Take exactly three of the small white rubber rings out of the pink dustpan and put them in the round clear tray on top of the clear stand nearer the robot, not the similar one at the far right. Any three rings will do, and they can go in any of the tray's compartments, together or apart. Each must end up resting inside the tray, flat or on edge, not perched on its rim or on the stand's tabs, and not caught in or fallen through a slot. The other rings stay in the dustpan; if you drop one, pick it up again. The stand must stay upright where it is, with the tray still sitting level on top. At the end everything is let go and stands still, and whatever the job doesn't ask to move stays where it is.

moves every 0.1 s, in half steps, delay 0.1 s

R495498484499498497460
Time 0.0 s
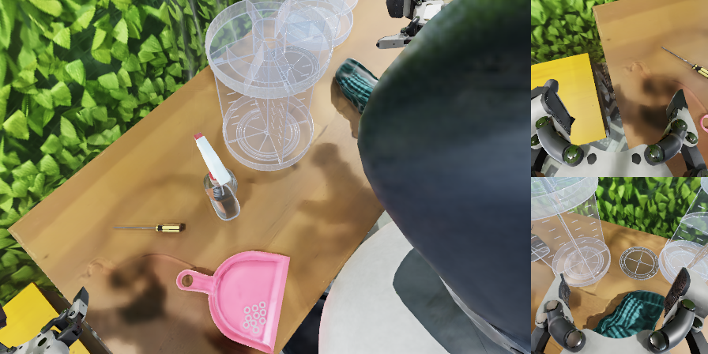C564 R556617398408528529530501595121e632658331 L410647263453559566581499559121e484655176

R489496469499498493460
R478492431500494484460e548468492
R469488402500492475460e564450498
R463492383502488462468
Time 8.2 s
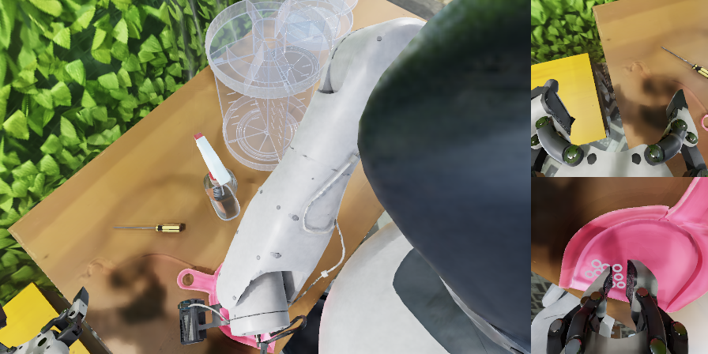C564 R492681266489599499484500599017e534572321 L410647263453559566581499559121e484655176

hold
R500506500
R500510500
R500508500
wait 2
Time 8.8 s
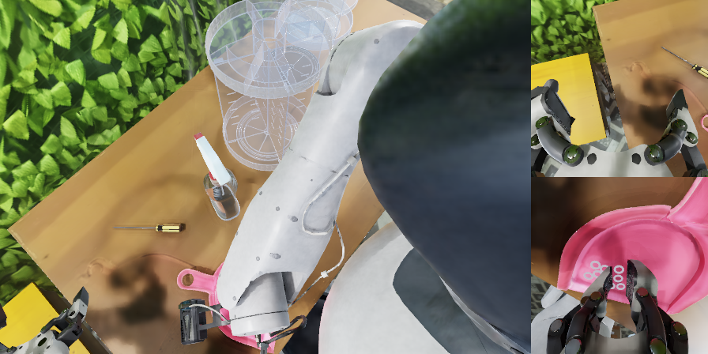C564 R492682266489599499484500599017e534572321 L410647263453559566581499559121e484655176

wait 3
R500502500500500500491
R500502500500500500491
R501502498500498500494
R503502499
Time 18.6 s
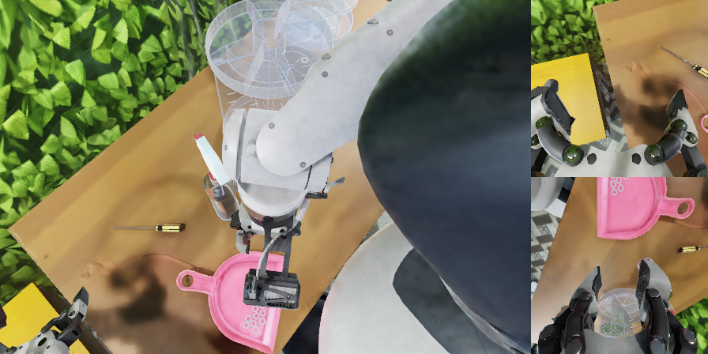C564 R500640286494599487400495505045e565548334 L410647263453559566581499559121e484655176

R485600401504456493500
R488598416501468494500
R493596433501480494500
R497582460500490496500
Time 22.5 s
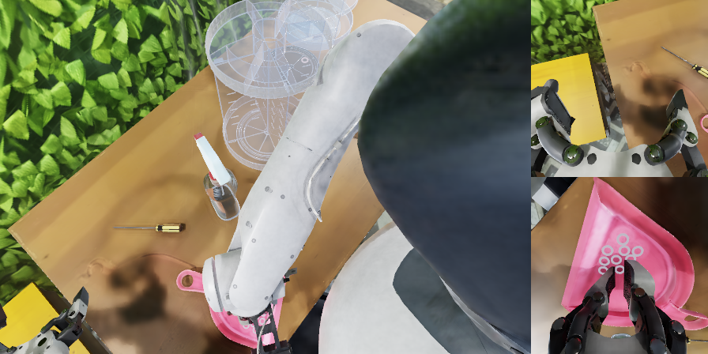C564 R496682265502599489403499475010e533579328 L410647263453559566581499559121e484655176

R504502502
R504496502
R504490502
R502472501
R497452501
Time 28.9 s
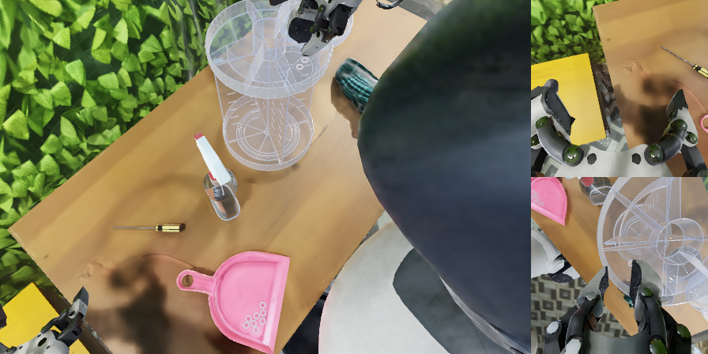C564 R515597353460591488473501596035e615552345 L410647263453559566581499559121e484655176

R477504370507470495500
R477536365508460493500
R477558370508454493500
R484584382508452493500
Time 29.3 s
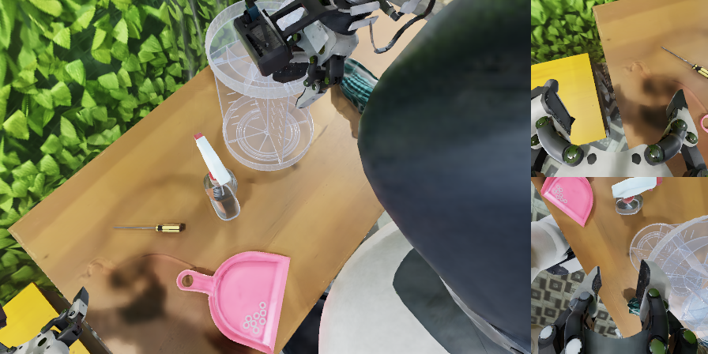C564 R510599328465592484453498588046e610546339 L410647263453559566581499559121e484655176

R485598392509450491500
R490606397508448489500
R490608397508446489500
R489608399507448490500
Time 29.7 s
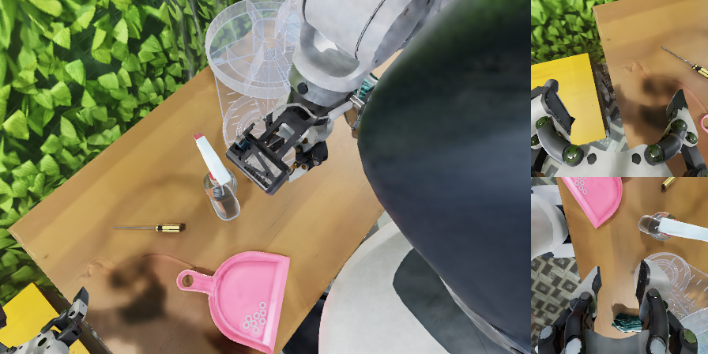C564 R506617308475595479426495567046e597543338 L410647263453559566581499559121e484655176

R490610397506448489500
R491610398506450489500
R492610396506452489500
R490608397507456490500
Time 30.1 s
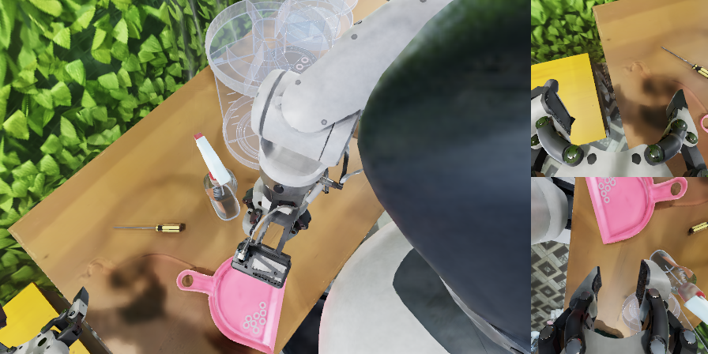C564 R503637289487597477407496537046e576545335 L410647263453559566581499559121e484655176

R489610399506460492500e371548465
R493608412504470493500e386556468
R498604424499478493500
R500590453500488496500
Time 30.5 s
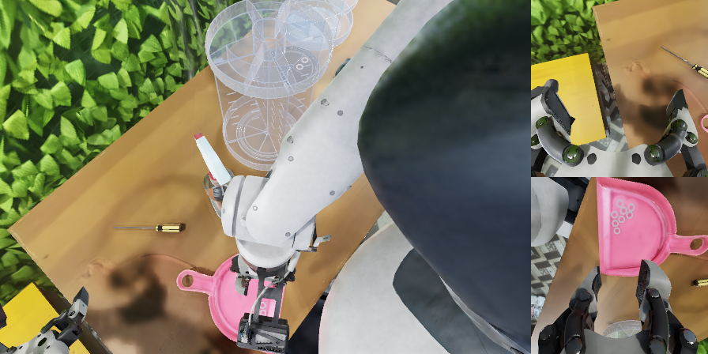C564 R500658272495598479401498514046e554552329 L410647263453559566581499559121e484655176

R504580475
R506554494
R506536497e479528509
R504518497e489520512
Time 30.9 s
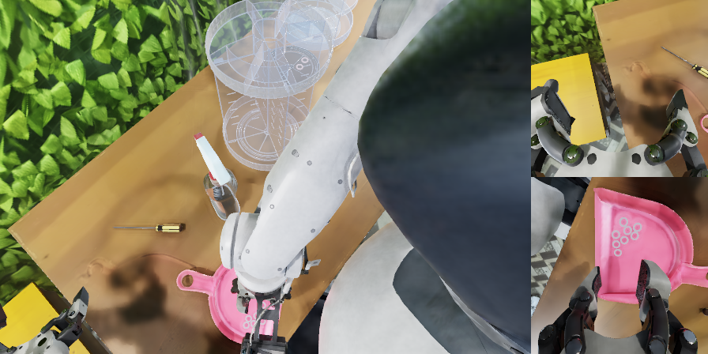C564 R500671268497598479401499510046e545559326 L410647263453559566581499559121e484655176

R503506495
R500498496
hold
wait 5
R500508500500500500471
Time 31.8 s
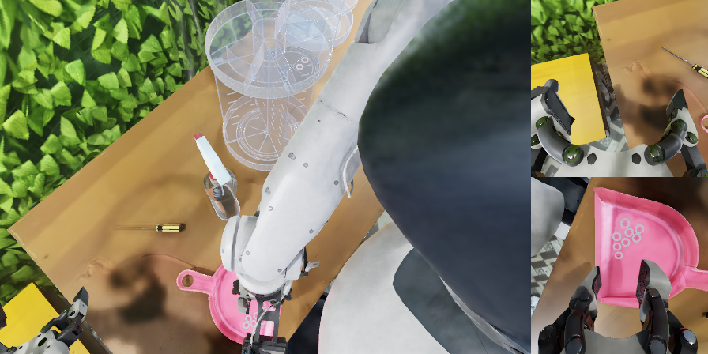C564 R500672267498598479401500510046e543562327 L410647263453559566581499559121e484655176

R500516500500500500471
R500530500500500500481
R503540499
R504540500e481534510
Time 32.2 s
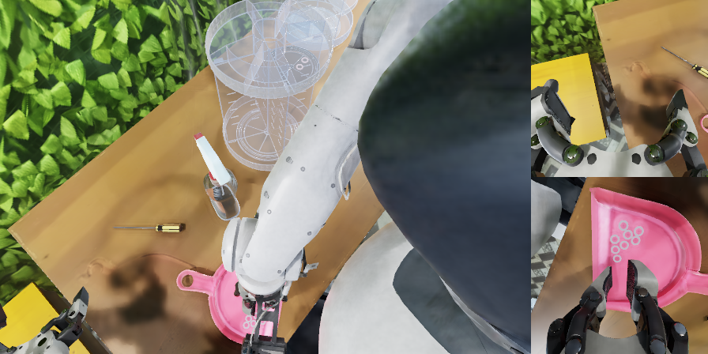C564 R500676267497598479401499510017e542563327 L410647263453559566581499559121e484655176

R504534500e483534516
R504520497
R501512498
R499510502
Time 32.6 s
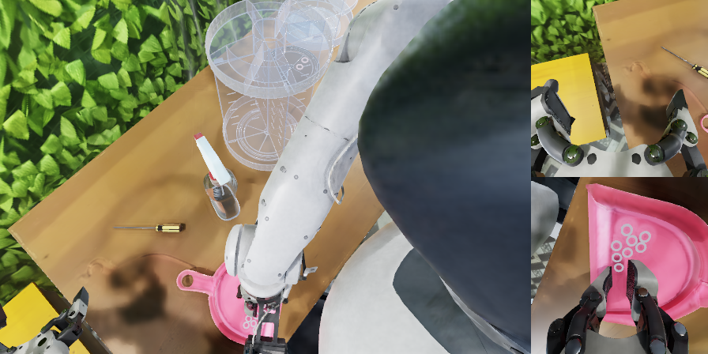C564 R500681267498598479401500510017e539568329 L410647263453559566581499559121e484655176

R501512503
R502508501e495514509
R502504501e497512510
hold
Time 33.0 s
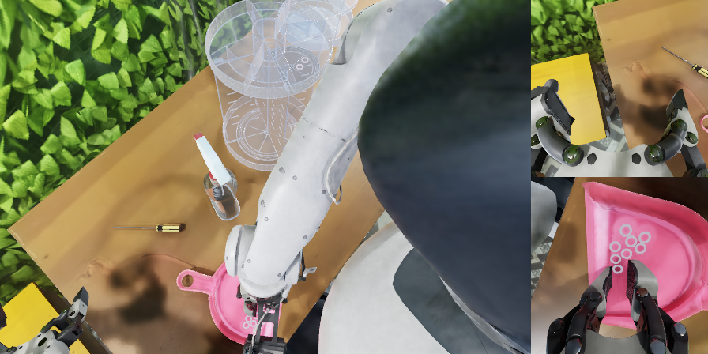C564 R500682267497598479401499510017e539570330 L410647263453559566581499559121e484655176

hold
hold
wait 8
R500502500500500500490
R500502500500500500490
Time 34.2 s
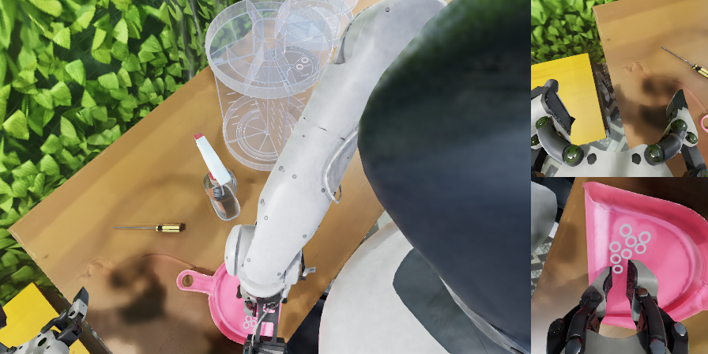C564 R500682267497598479401499510015e539570330 L410647263453559566581499559121e484655176

R502502501501500498494
R504502502
R504502502
hold
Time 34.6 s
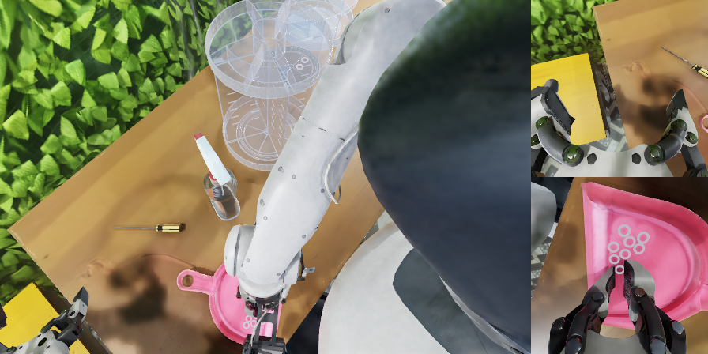C564 R500682267497598479401499510010e539570330 L410647263453559566581499559121e484655176

R502496501
R502490501
R502470501
R496452498
R490446497e521482516
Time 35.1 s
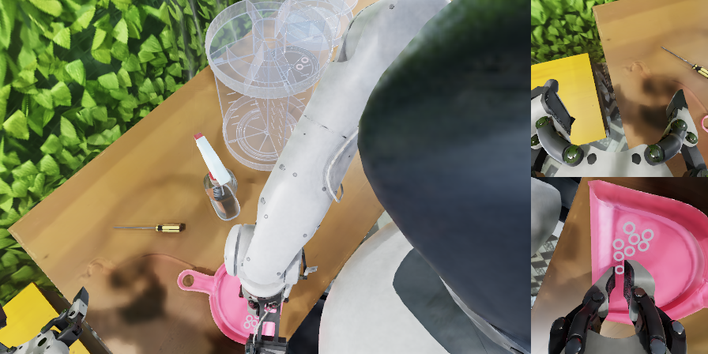C564 R501680267499598480401501510010e539569330 L410647263453559566581499559121e484655176

R492450498e519486515
R493468496
R492484498
R494492499
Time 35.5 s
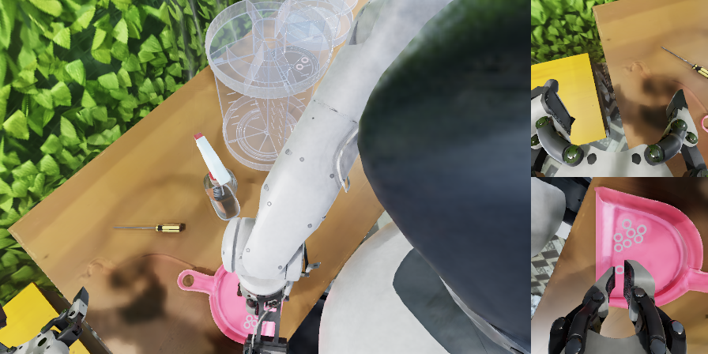C564 R501673267499598480401501510010e542567332 L410647263453559566581499559121e484655176

R494492499
R494492499
R495494497
R496496498
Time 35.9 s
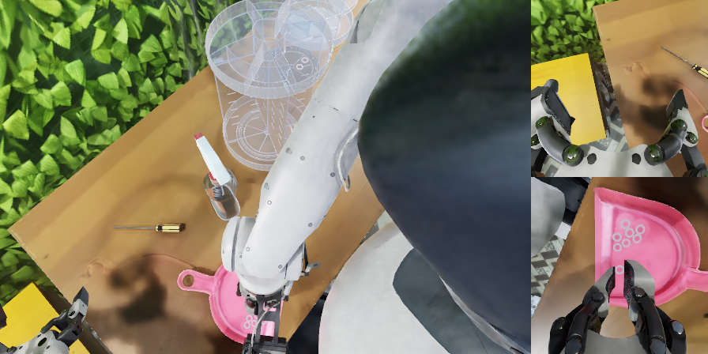C564 R500673267498598479401500510010e542567332 L410647263453559566581499559121e484655176

hold
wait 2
R500482500
R500466500
R502430517499506502500
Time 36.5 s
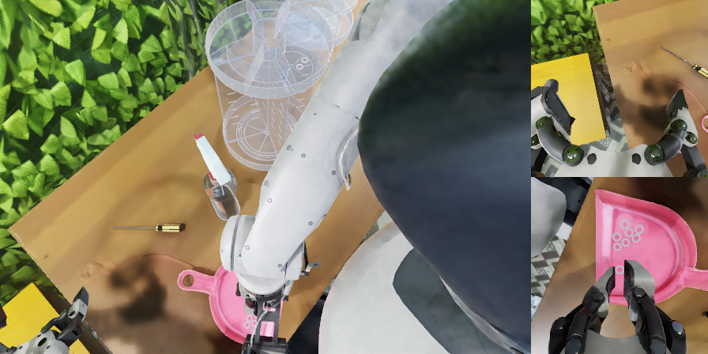C564 R500670267498598479401501510010e544565333 L410647263453559566581499559121e484655176

R505404532499512502500
R506390560499520506500
R510392578497528505500
R514394592497536505500
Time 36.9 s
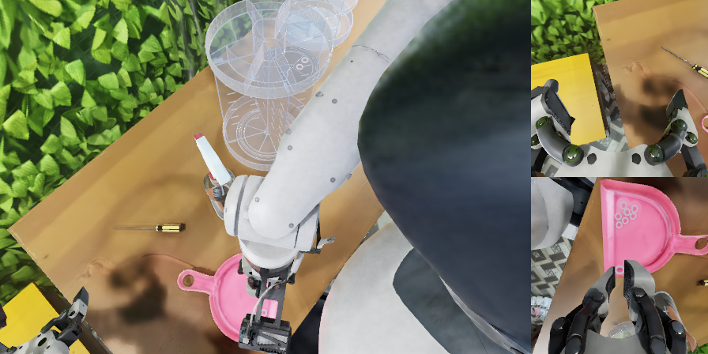C564 R502652275496598478402500521010e557557338 L410647263453559566581499559121e484655176

R514398596497540505500e621460533
R515402599497542505500e620470526
R515402599497544505500
R516402597496548507500
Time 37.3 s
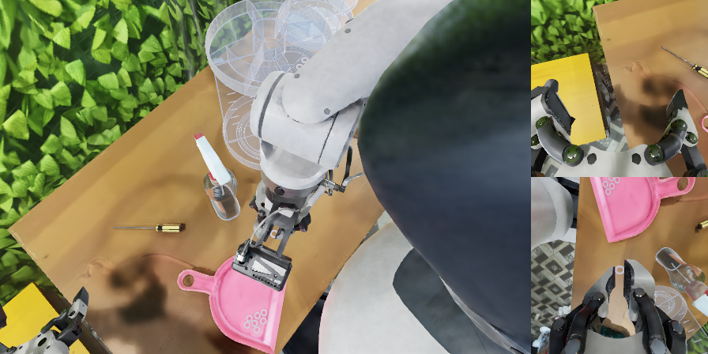C564 R506632293488597478412499547010e579550344 L410647263453559566581499559121e484655176

R516400597496550507500
R516400597496548507500
R515400599496548507500
R516406602496548507500
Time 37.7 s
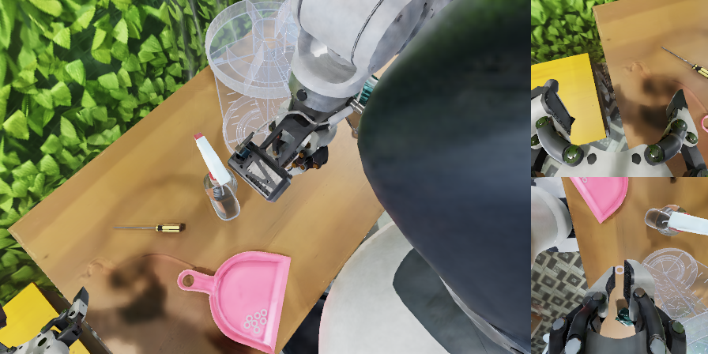C564 R509613312478596482432498573010e597550347 L410647263453559566581499559121e484655176

R518412605494546506500
R522432616495542504500
R523448626495540504500e544502490
R525474631495536504500e539502491
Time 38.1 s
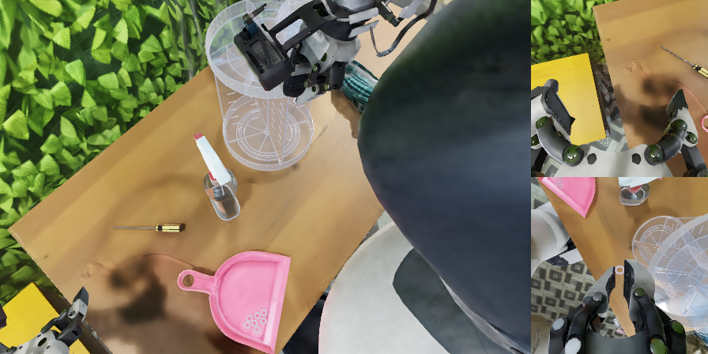C564 R513597333470595487457499590010e608552348 L410647263453559566581499559121e484655176

R529488636498532504500
R529506624499522502500
R525516613497512501500
R518538585496506498500e504506505
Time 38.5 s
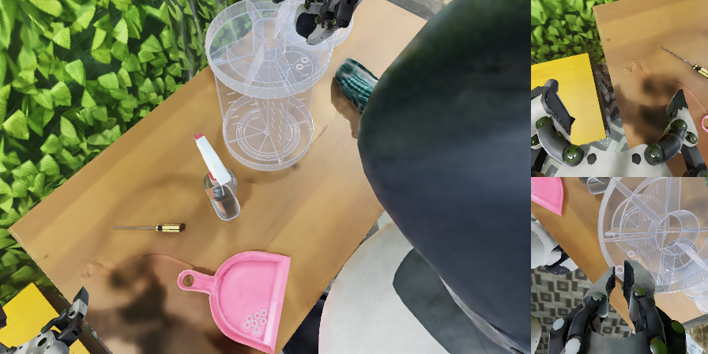C564 R518595358466594492473499596010e614554348 L410647263453559566581499559121e484655176

R514554562e505498496
R511562531
R505564512
R504550500
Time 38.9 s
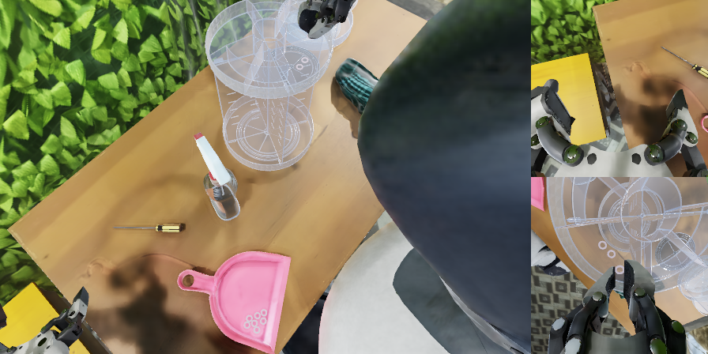C564 R520604369466594492475500597010e615555349 L410647263453559566581499559121e484655176

R504536500e503490490
R502520501e499486486
R504508502
hold
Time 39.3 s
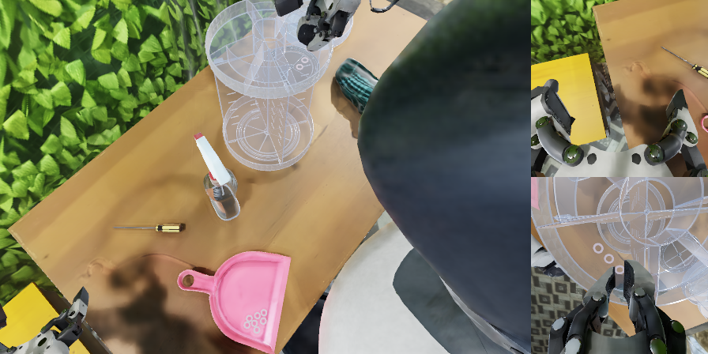C564 R520610369466594491476500597010e615555349 L410647263453559566581499559121e484655176

hold
hold
R501502498500500500508
R501502498500500500508
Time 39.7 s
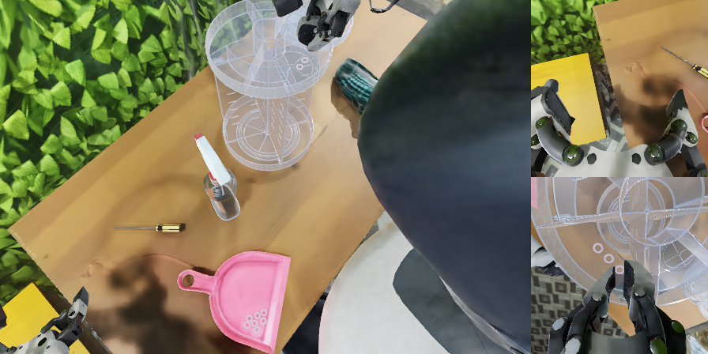C564 R521610369466594491476500597010e615555349 L410647263453559566581499559121e484655176

R500502500500500500506
hold
hold
hold
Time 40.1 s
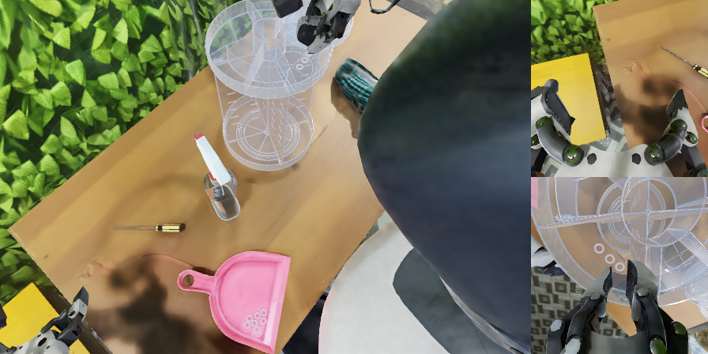C564 R521610369466594491475500597017e615555348 L410647263453559566581499559121e484655176

hold
R500486500
R500472500
R501442498
R503418495502500505500e496468466
R507418488501500512540e510470460
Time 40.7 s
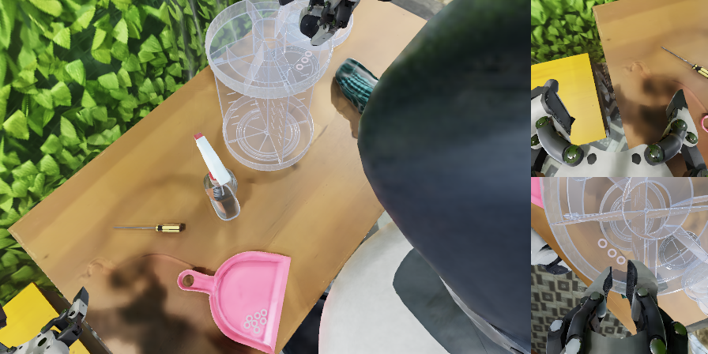C564 R521603368466594490475502597017e615553347 L410647263453559566581499559121e484655176

R518432487501500512540
R517456489501500507540
R511470492500500504521
R506484494501500503510e504486480
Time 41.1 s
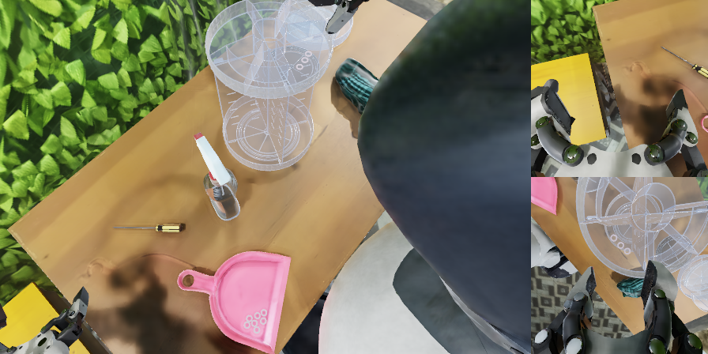C564 R524592366461592490475500597064e618550342 L410647263453559566581499559121e484655176

R501492498e501486482
hold
hold
hold
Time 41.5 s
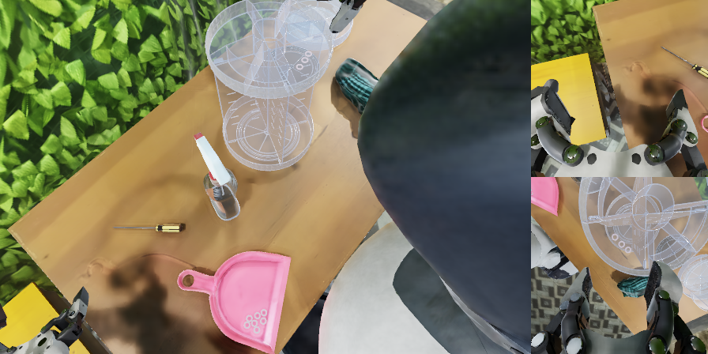C564 R524591366460591490476500597070e618549340 L410647263453559566581499559121e484655176

hold
hold
hold
hold
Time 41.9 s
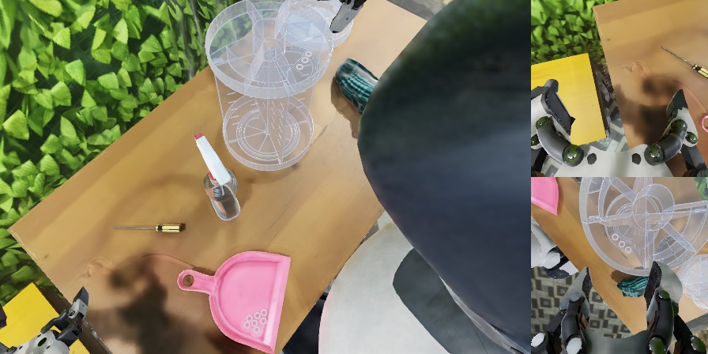C564 R524591366460591490475500597070e618549339 L410647263453559566581499559121e484655176

hold
hold
hold
hold
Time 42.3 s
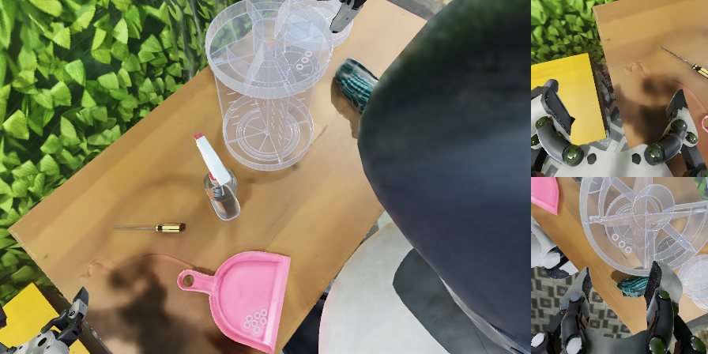C564 R524591365460591490475500597070e618549339 L410647263453559566581499559121e484655176

hold
hold
hold
hold
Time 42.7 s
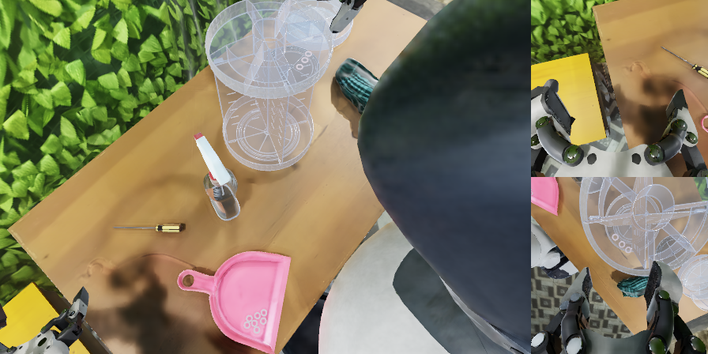C564 R524591365460591490475500597070e618549339 L410647263453559566581499559121e484655176

done
